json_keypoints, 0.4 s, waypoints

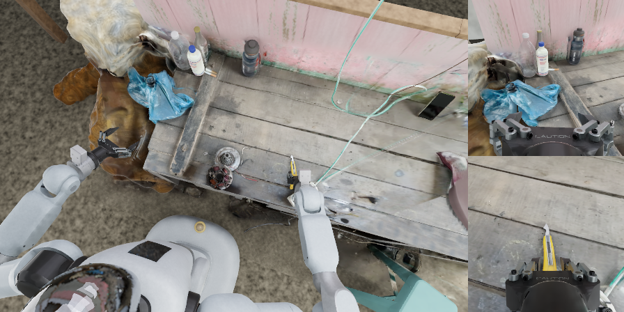R 522 -372 14, 49 10 -87, 28 -96 5, 38. L 425 316 226, 80 -24 -55, -29 -96 -1, 101. Camera 240 -172 1246, 21 7 -97, 30 -95 0
{"right": {"points": [464.2, -384.0, 117.9, 514.2, -344.5, 12.1, 530.7, -400.3, 15.1]}, "left": {"points": [329.5, 345.0, 292.1, 408.0, 258.5, 225.5, 443.0, 374.3, 226.3]}}

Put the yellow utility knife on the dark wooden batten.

{"right": {"points": [465.6, -382.9, 118.4, 520.9, -361.2, 13.7, 526.6, -380.3, 14.7]}}
